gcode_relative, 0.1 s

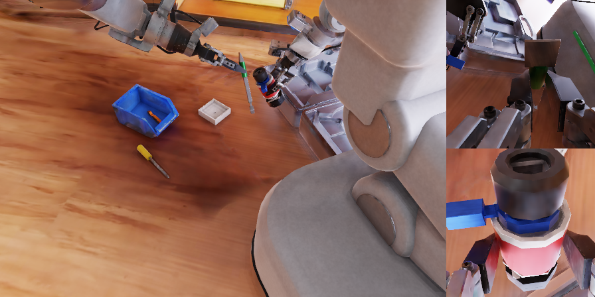R 388 17 160, 26 42 -87, 87 -48 3, 52. L 318 144 309, -47 -77 -42, -83 23 50, 14. Camera -350 484 867, 60 -26 -75, -40 -92 0

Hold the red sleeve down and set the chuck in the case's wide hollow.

T1 G91 G1 X4.8 Y-5.4 Z2.3 A-0.8 B-0.3 C0.3 S10.8
T2 G91 G1 X0.0 Y-1.7 Z0.0 A0.0 B0.6 C0.4 S0.0
